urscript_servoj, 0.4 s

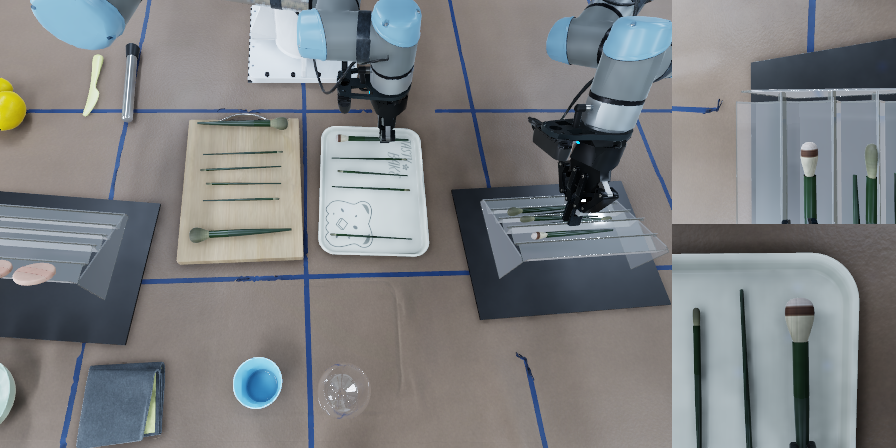R joints 14 -27 69 -83 100 175, 300 170 32, 1 10 -99, -100 7 0, 8. L joints -46 -90 -105 -128 -93 28, 546 470 130, 53 2 -85, -85 -4 -53, 14. Camera 847 -13 808, -40 8 -91, 6 100 6
servoj([0.2431, -0.4774, 1.2127, -1.4493, 1.7464, 3.0528]) # right
rq_move(232) # right
servoj([-0.7990, -1.5741, -1.8368, -2.2368, -1.6145, 0.4894]) # left
rq_move(214) # left

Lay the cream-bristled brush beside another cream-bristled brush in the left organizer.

servoj([0.2481, -0.4781, 1.2374, -1.4738, 1.7494, 3.0488]) # right
rq_move(255) # right
servoj([-0.8096, -1.5627, -1.8611, -2.2254, -1.6245, 0.4948]) # left
rq_move(162) # left
